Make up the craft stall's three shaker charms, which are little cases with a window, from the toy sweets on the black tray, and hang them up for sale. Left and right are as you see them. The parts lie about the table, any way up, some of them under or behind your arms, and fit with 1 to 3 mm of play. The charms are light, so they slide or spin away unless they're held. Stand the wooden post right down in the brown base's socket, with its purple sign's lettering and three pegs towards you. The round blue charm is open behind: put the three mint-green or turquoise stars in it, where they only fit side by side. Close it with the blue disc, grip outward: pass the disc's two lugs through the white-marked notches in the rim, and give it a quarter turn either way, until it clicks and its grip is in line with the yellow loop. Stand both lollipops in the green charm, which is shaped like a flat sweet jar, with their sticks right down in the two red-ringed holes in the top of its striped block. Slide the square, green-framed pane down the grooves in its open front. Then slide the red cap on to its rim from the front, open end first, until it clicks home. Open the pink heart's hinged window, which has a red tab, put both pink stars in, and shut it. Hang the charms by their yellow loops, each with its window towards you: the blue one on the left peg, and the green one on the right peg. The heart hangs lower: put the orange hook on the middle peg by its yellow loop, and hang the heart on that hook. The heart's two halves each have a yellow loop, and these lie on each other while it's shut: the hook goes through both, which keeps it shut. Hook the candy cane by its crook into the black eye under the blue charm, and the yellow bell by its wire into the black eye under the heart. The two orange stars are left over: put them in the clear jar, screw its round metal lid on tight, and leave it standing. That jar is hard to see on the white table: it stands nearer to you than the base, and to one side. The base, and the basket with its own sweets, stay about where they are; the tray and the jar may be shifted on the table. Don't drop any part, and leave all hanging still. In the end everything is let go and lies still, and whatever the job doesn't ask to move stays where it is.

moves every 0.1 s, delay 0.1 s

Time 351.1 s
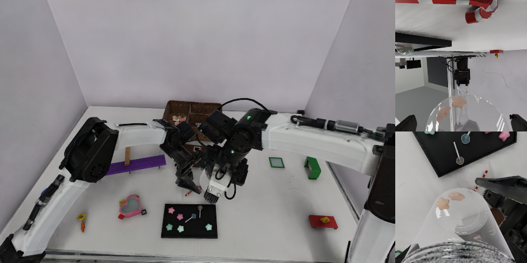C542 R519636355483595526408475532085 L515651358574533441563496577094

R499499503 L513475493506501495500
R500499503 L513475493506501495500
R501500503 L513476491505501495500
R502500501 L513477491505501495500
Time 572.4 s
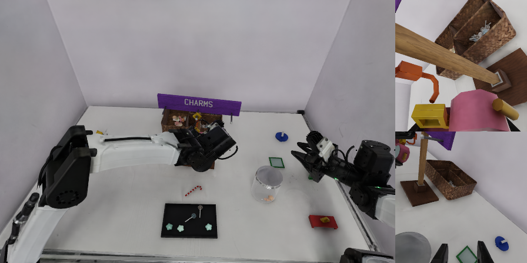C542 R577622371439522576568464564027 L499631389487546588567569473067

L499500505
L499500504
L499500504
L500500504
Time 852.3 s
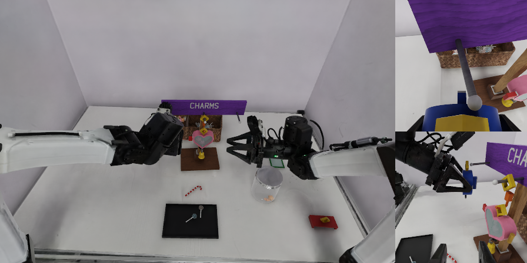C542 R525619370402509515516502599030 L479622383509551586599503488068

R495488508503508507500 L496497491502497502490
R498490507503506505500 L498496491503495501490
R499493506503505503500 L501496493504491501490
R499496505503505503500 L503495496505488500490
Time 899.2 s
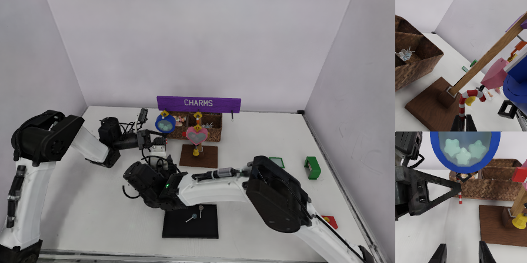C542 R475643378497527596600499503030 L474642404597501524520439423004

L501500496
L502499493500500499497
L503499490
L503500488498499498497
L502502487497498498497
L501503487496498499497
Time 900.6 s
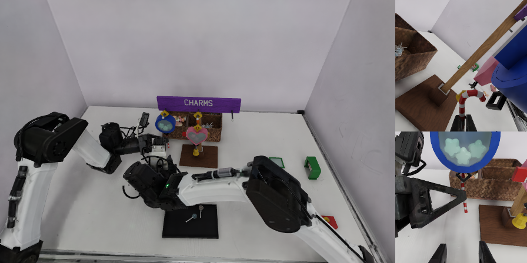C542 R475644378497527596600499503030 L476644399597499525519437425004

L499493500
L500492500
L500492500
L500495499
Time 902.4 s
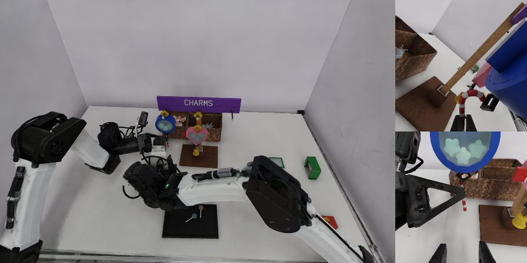C542 R475644378497527596600499503030 L476642399597498526519438424004

L502500497
L501499497
L501498497
L501498497
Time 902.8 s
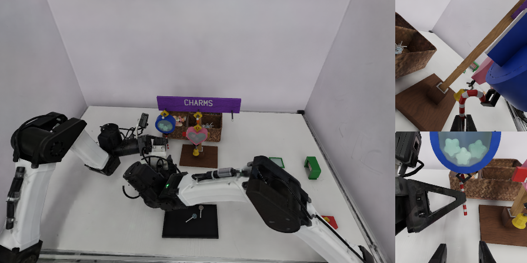C542 R475644378497527596600499503030 L476643398597499525519437425004

L502497497
L502497497
L502497497
L501496499
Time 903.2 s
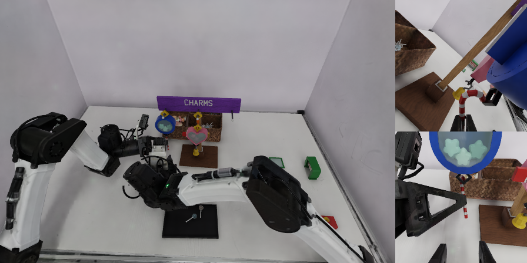C542 R475644378497527596600499503030 L477643397597500525520437425004

L500496500503499500497
L500496500503499500497
L500496500503499500497
L500496500503499500497
L501496500
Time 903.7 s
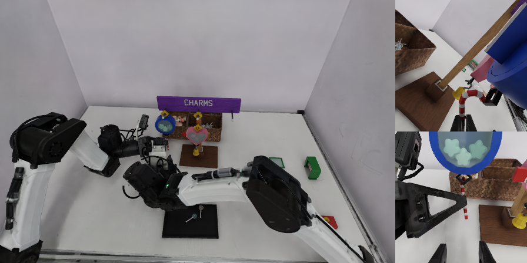C542 R475644378497527596600499503030 L477643396597500526520437425004

L501497500
hold
hold
hold
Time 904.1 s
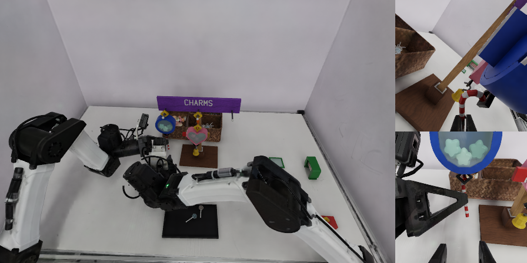C542 R475644378497527596600499503030 L477642396596499527520439424004

hold
hold
hold
hold
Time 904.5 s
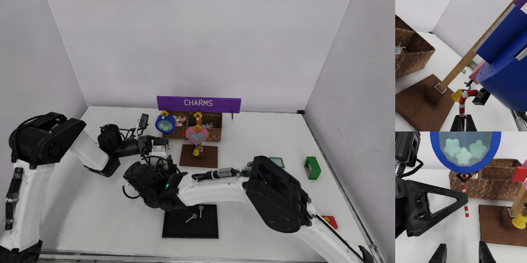C542 R475644378497527596600499503030 L477642396596499527520439423004

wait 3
L499501501502500501497
L499501501504500501497
L500501501506500502497
L500502502507500502497
L498502503508499502497
L496502505509499502497
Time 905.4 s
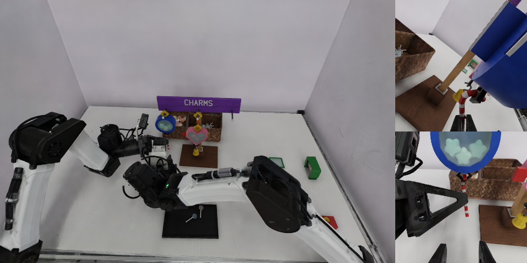C542 R475644378497527596600499503030 L477642396596499527521444420004

L496502505509498502497
L497503505509498503497
L498503504509499503497
L498504505509499503497
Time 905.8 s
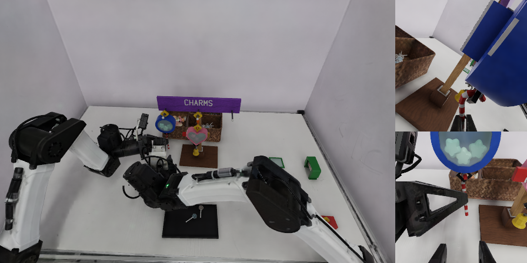C542 R475644378497527596600499503030 L477641397596499527523452416004

L497504505508500502497
L498504505508501502497
L498504505508501502497
L498505506508501502497
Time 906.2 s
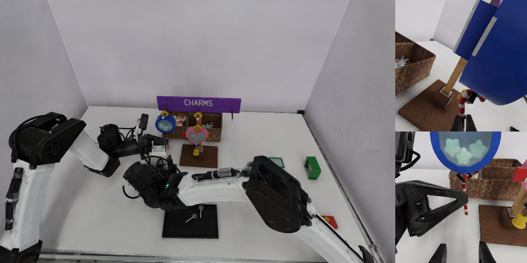C542 R475644378497527596600499503030 L477641397596498527524458412004

L498505507508502503497
L498505507509503503497
L498505508509503503497
L498506508508503503497
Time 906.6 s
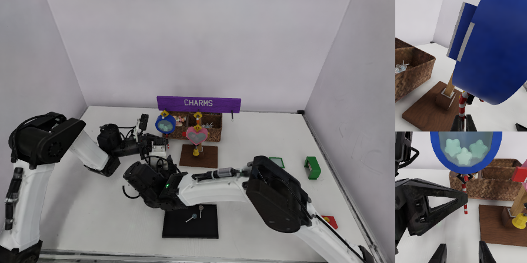C542 R475644378497527596600499503030 L477641396597498526523466409004

L498508508505502502497
L499509508502502501497
L499510508
L499510508
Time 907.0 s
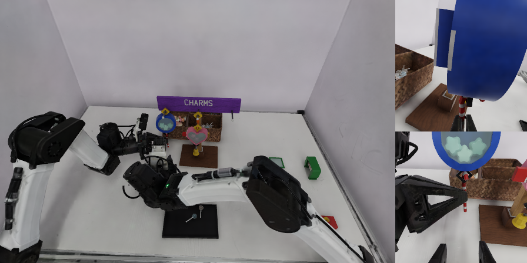C542 R475644378497527596600499503030 L477640397597498524522472407004

L498510507
L498509506
L498507503
L500504500
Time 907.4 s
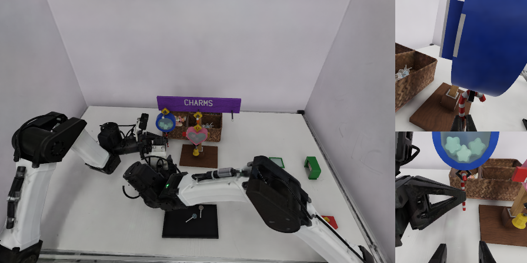C542 R475644378497527596600499503030 L476642399597498523522472407004

L501502499
L501502500
hold
hold
hold
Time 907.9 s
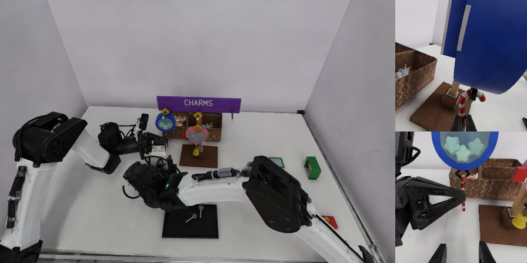C542 R475644378497527596600499503030 L476642399597498523521472406004

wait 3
L501503498498499502497
L502505498496497503497
L501507498495496504497
L499509498492494505497
L499509497492495505497
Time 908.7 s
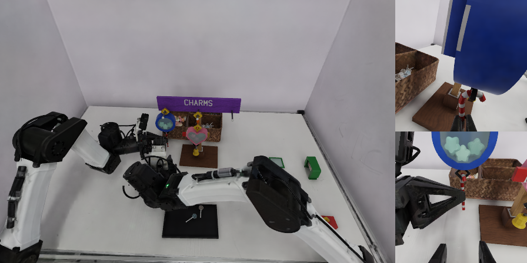C542 R475644378497527596600499503030 L476642400597499525524473407004

L499509495492496504497
L499509494493498503497
L499508493494498503497
L499508492494499503497
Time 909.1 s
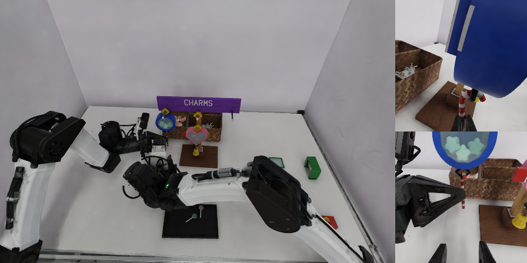C542 R475644378497527596600499503030 L476642400596500527526472408004

L499508492494499503497
L500508493494499502497
L500508496495499501497
L500508498496500501497
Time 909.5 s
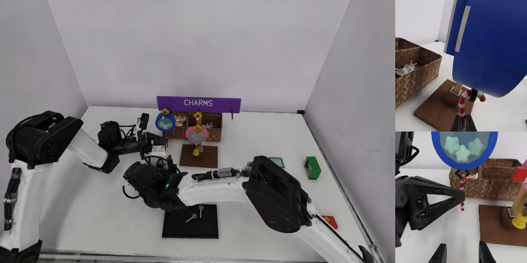C542 R475644378497527596600499503030 L476642399596502528527470409004

L500508498497500501497
L500507498
L500507498
L500507498
L500507498
L500506499
L500506499
L500506499
L500506499
L500506499
L500506499
L498505500
L497503501497501500497
L497502501497501500497
L497500501496502500497
L497500501496502500497
L498500501496502500497
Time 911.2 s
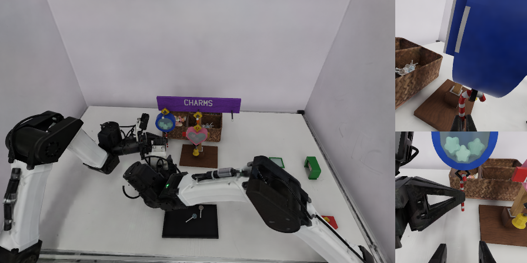C542 R475644378497527596600499503030 L476642399596502529528470409004

L498500501497502500497
L498500501497501500497
L498501501497501500497
L498500501497501500497
L498500502497501500497
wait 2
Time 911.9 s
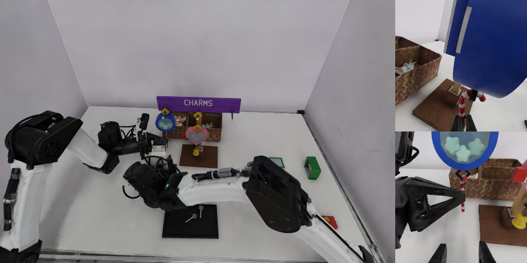C542 R475644378497527596600499503030 L476642398596503528527469409004

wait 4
L499500501498501500514
L499500501498501500513
L499500501498501500511
L499487504506501498500
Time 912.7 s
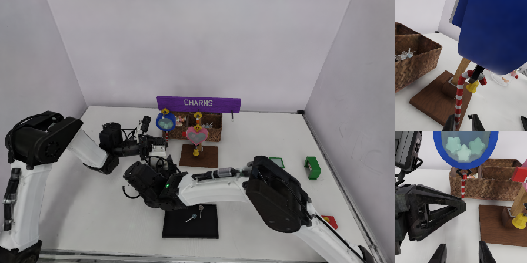C542 R475644378497527596600499503030 L476647397596508527528461412016

L500480505510500496500
L500479506511500496500
L501479506511500496500
L501480505511500496500
